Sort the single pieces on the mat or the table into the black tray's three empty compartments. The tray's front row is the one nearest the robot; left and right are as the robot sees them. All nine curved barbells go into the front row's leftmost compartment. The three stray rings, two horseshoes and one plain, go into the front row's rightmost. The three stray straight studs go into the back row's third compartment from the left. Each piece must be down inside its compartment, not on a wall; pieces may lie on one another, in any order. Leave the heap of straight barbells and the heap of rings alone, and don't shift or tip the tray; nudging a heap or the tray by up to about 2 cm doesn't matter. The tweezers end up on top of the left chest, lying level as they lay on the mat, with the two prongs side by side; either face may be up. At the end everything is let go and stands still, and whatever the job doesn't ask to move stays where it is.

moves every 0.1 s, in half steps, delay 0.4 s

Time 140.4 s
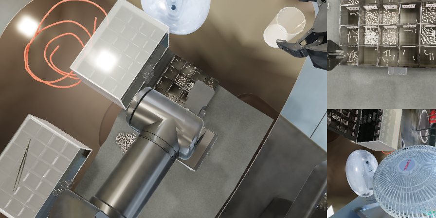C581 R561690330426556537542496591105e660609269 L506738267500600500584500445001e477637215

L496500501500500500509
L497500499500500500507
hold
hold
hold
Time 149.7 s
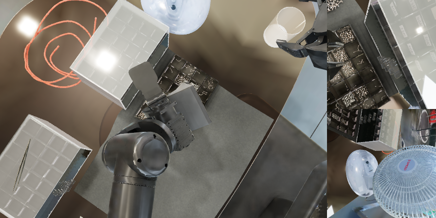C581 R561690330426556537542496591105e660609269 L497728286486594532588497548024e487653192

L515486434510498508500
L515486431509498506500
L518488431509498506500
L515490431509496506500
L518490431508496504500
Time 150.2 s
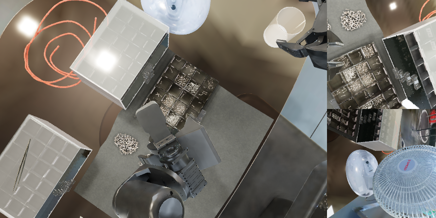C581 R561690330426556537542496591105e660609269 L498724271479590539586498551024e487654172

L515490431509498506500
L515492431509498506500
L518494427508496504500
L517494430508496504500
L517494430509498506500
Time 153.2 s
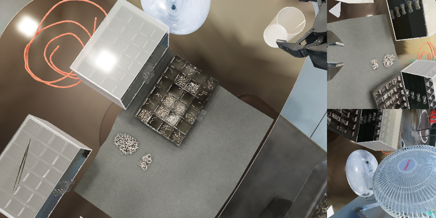C581 R561690330426556537542496591105e660609269 L505716217458571556580500560024e495626124

hold
hold
hold
hold
hold
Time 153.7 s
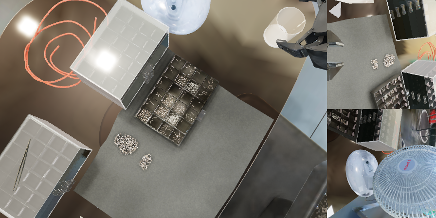C581 R561690330426556537542496591105e660609269 L505716217458571556580500560024e495626124

hold
hold
hold
hold
hold
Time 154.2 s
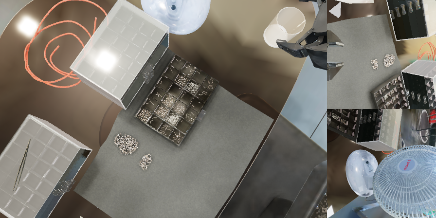C581 R561690330426556537542496591105e660609269 L505716217458571556580500560024e495626124

done
